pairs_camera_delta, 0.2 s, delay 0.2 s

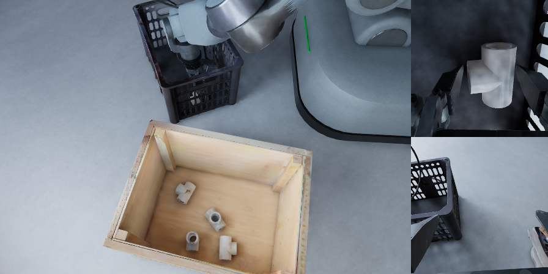R 78 -717 887, -79 41 45, -21 -88 43, 101. L -21 -151 1020, 14 59 79, 33 73 -60, 57. Camera 862, -2 -46 -89

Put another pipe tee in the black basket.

L: position x=-1 y=-16 z=-27 rotation rx=+0.2 ry=+0.1 rz=-0.3 grip=+1
